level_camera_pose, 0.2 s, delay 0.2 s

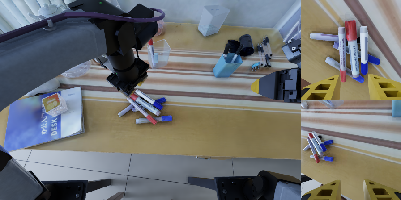R 277 326 196, -47 77 43, 88 43 20, 22. L -47 409 242, 9 99 7, 65 -11 75, 28. Camera 545, 1 90 43, 100 -1 0
R569581299453577543588543520022 L488602310509599507565489575028

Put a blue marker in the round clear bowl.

R570579298455577545589541518020 L499613315500600500561500579027
